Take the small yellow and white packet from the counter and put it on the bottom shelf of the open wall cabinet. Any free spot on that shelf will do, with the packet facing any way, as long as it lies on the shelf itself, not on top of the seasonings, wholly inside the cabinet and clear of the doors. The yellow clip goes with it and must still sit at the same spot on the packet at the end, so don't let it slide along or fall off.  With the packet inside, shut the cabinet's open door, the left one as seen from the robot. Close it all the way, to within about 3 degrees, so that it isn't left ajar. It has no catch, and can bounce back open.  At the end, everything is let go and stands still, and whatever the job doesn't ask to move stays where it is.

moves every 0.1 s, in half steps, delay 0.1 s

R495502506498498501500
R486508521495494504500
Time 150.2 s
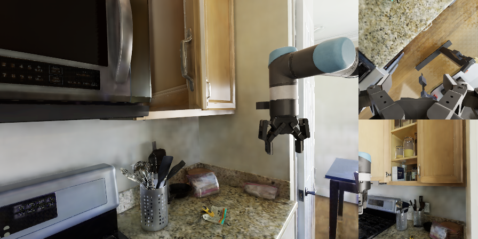C502 R579535387500600499600500508085

R469518547490488507500
R451532580481482514500
R435550614475476520500
R420572646471470528500
R412596676469466535500
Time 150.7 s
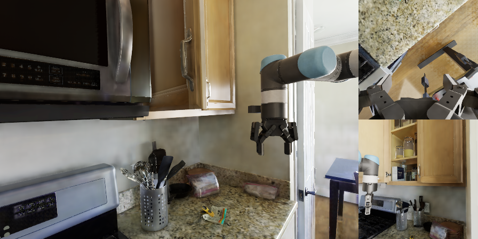C502 R573540398494599491598507516085

R409622700467462544500
R432602661475470535500
R438622672477470541500
R445644680479472546500
R448674698479472555500
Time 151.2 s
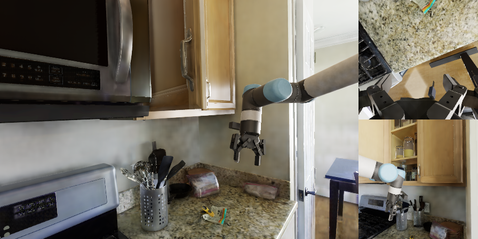C502 R561556424478594474591529530085

R463644658484478545500
R469662658488480548500
R478674653490482549500
R484690653493484552500
R493696647495486552500
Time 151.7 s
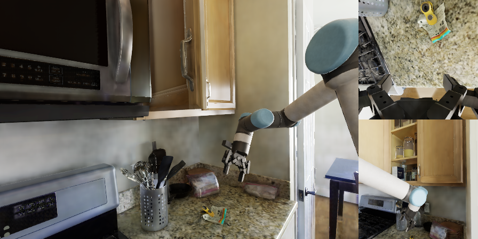C502 R555580449459583463576554537085

R500688628496488549500
R504662601498492542500
R506624574499494532500
R505582544500498521500
R506550525500500513500
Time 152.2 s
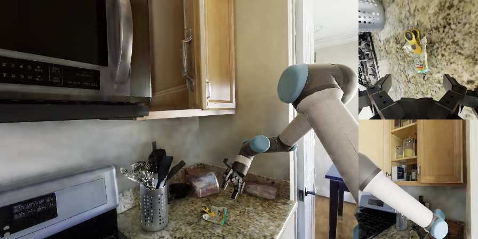C502 R555604466444572460560569540085

R504526511
R504514505
R503508503
R503506501
R503504501
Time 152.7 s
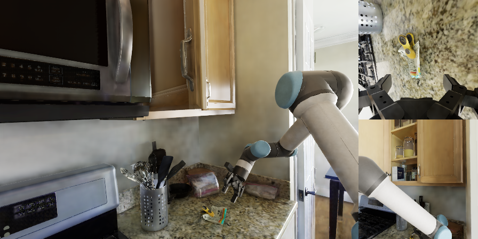C502 R555607467442571460558571540085

hold
hold
hold
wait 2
R493508492499500498460
R488516483499500498460
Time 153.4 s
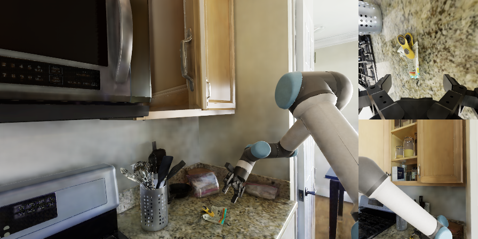C502 R555607468441570460558571540085

R485522478499500498460
R481526472
R480528470500498500460
R480528470500498500467
R480526470500498500481
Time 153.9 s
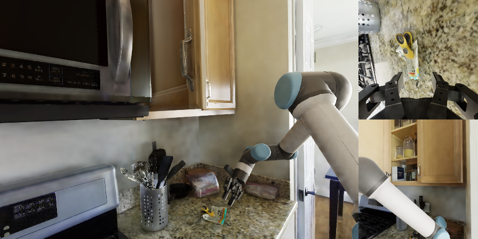C502 R554610465442571460558571540045

R483524472500498500484
R482522476500500500490
R483520480
R484520482
R485518484
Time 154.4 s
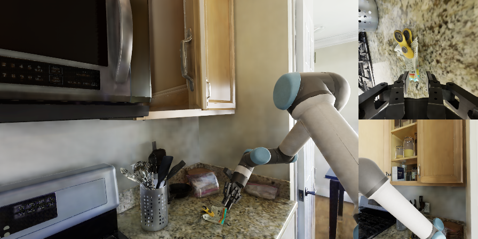C502 R552613462442571460558570540029

R485516484
R485516486
R486514488
R488512487
R488512487
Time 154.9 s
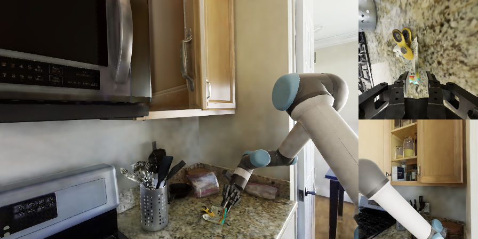C502 R550615461442571461558570540029

R490510488
R490510488
R490510488
R491510490
R491508490
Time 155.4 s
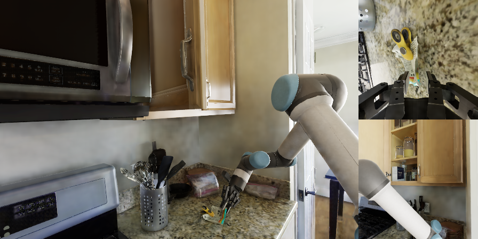C502 R549617460442571461558570540029

R491508490
R491508490
R491508490
R490508488
R490508488
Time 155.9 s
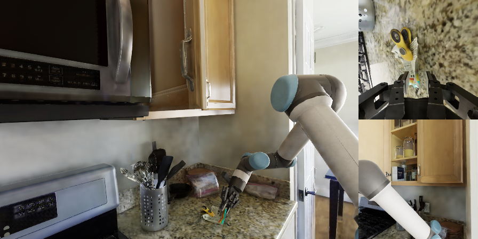C502 R548617460442571461558570540029

R490508488
R493508490
R493506492
R495506491
R496504493
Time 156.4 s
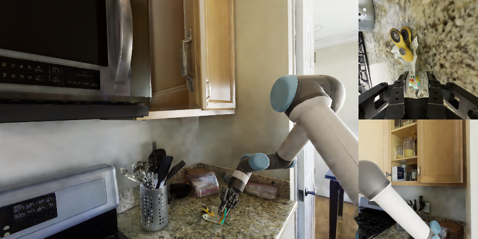C502 R548618459442571461558570540029

R496504493
R496502495
hold
hold
hold
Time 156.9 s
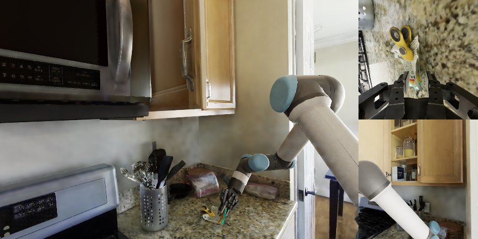C502 R547619458442571460558571540029

hold
hold
R501500502500500500471
R501500502500500500471
R501500502500500500471
hold
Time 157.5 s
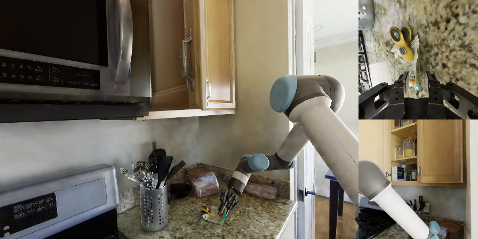C502 R547619458442571460558571540019

R501498502500500500481
R501498502500500500489
R501498502500500500489
R503500501500500500489
hold
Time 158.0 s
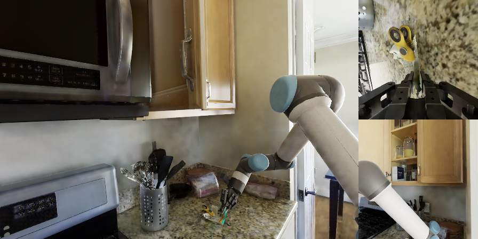C502 R547619458442571460558571540011

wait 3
R500488500
R500476500
R500464500
R501454502
R501448502
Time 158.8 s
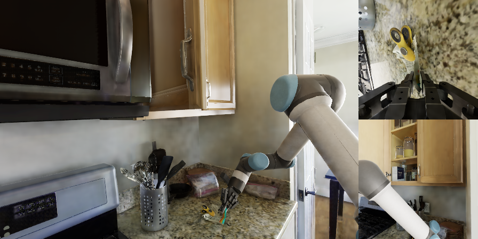C502 R547616458442571460558571540011

R499446503
R499444503
R499444503
R499456503
R499466503
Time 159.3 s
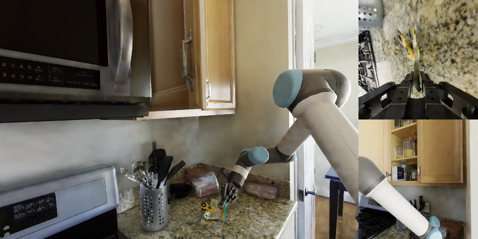C502 R547609458442571459558571540011

R499478503
R499484503
R499490503
R499492503
R501492502
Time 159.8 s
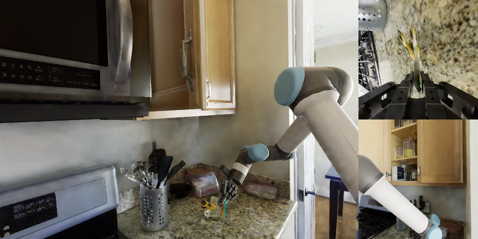C502 R547607458442571460558571540011

R500494500
hold
hold
hold
hold
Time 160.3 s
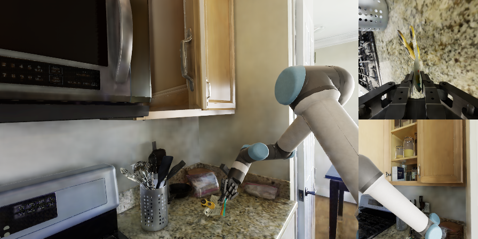C502 R547606459442571460558571540011

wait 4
R499490503
R497456511501508497490
R494404523503518495490
R491338532505530494490
R488270535505540494490
R490302528505534496490
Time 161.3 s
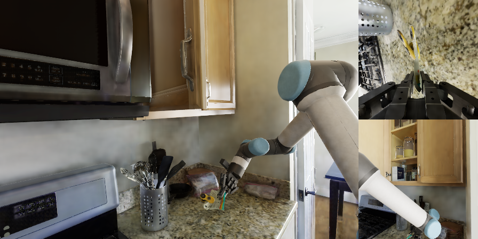C502 R546594461440572465563569536011

R489258520505542496490
R493218504504550499490
R494266500504542499490
R495224478503548503490
R498294480503536503490
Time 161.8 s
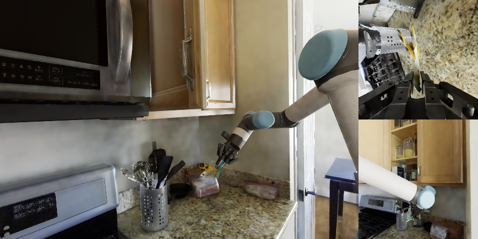C502 R545561463436574479570567523011

R499252456502542506490
R502218430500548508490
R501266437500540508490
R505242413501544510490
R503312430500532508490
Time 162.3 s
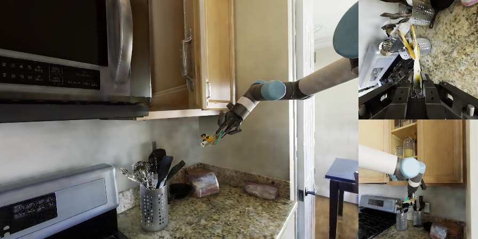C502 R545521455431572496572569506011

R507296408500536513490
R508290391500538515490
R508288378499538517490
R509308380498534515490
R507350401500526513490
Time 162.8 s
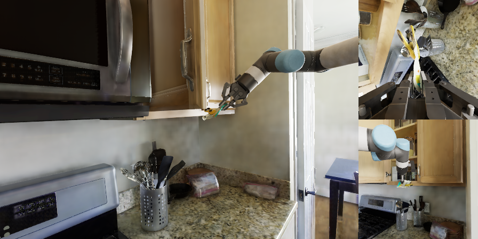C502 R546490440427567510567574492011

R506400431500516508490
R504440459500510506490
R502466479
R501482491
R501488496
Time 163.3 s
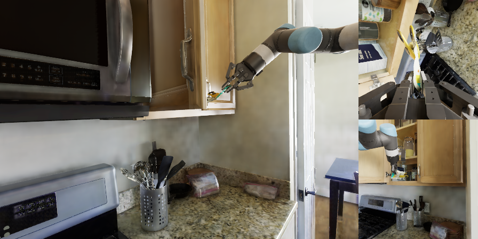C502 R547479432425565515563576487011

R500492500
R500494500
hold
hold
hold
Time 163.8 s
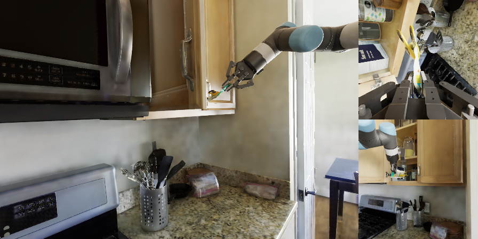C502 R547478431425564515563577487011

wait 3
R483498512499498498490
R432488538499494498490
R354480568501490496490
R267480586501488496490
R290486573501490497490
R241498563500488500490
